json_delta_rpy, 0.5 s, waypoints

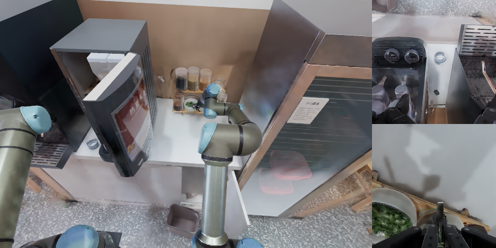R 881 -108 110, 43 25 -87, -50 87 0, 5. L 371 529 444, 51 1 -86, -2 100 0, 88. Camera -93 -59 969, 69 2 -73, 6 -100 3

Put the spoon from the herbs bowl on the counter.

{"right": {"position": {"x": -41.3, "y": 2.5, "z": 46.7}, "rotation": {"roll": 0.0, "pitch": 0.0, "yaw": -0.3}, "grip": 0.00}}
